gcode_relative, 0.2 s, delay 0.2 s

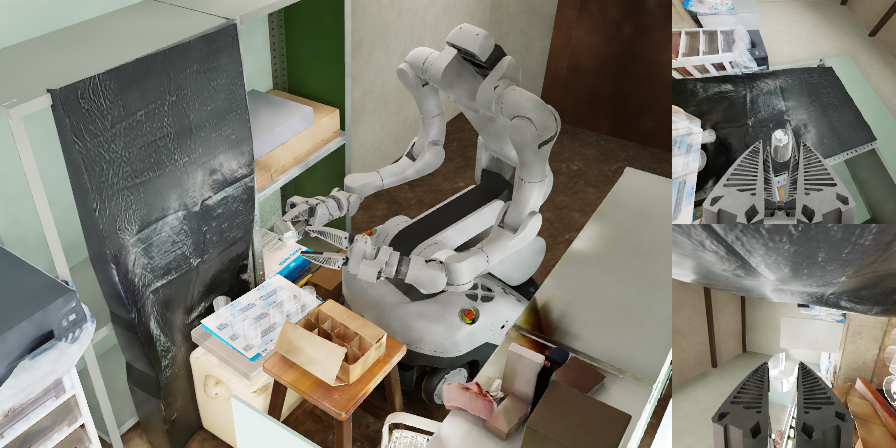R 560 -73 228, 86 43 27, 28 4 -96, 51. L 539 9 226, 68 -71 17, -28 -4 96, 62. Camera 1290 1246 1272, -46 -68 -56, -83 56 0

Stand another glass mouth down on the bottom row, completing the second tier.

T1 G91 G1 X0.1 Y-0.1 Z1.1 A0.0 B0.0 C0.0 S38.1
T2 G91 G1 X9.9 Y-9.7 Z3.2 A0.0 B0.0 C0.0 S63.2
